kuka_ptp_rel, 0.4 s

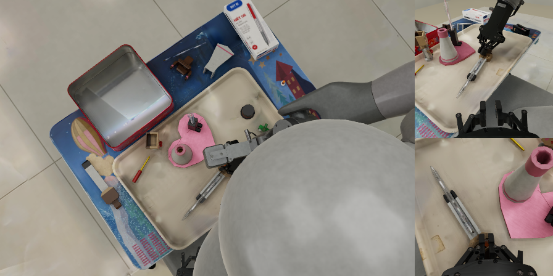R joints 14 41 -84 -92 22 18 2, 188 -33 28, 17 55 -82, 95 -30 0, 5. L joints 45 21 13 -64 7 -57 -23, 51 126 64, 59 -73 -34, -78 -63 1, 15. Camera 107 74 1241, 13 -9 -99, -59 -81 0

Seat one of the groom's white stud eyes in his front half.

R: PTP_REL {A1 0.10, A2 0.00, A3 -0.13, A4 -0.04, A5 -0.20, A6 0.06, A7 0.30}
R: GRIP(20.4)
L: GRIP(14.0)
